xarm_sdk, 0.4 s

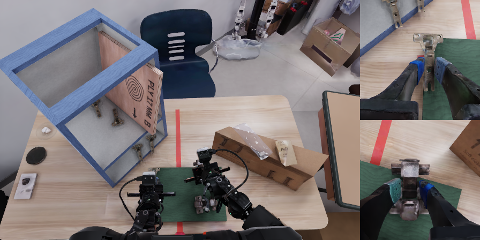R 310 -80 64, 59 17 -79, 26 -97 -1, 22. L 271 101 54, 82 -1 -57, -1 -100 1, 14. Camera -2 1 925, 52 0 -85, -2 -100 -1
right.set_servo_cartesian([309.5, -80.0, 63.7, -179.0, -38.1, 14.3])
right.set_gripper_position(199)
left.set_servo_cartesian([271.3, 100.7, 54.1, 178.8, -54.9, 0.6])
left.set_gripper_position(122)

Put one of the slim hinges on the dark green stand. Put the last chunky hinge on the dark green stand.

right.set_servo_cartesian([265.0, -101.3, 52.3, -179.4, -39.7, 6.1])
right.set_gripper_position(0)
left.set_servo_cartesian([262.7, 75.5, 44.5, 178.7, -54.9, -13.7])
left.set_gripper_position(0)
